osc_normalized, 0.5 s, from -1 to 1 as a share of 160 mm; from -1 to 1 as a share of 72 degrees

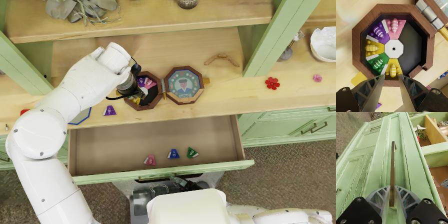R 216 -1 66, 63 75 -19, 29 0 96, 9. L 530 128 264, 10 -9 -99, -65 -76 1, 23. Camera 89 35 1233, 34 -4 -94, -11 -99 0

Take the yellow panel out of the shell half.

[0.000, 0.000, 0.000, 0.000, 0.000, 0.000, 1.00, 0.005, -0.012, -0.010, -0.001, -0.004, -0.009, 0.44]
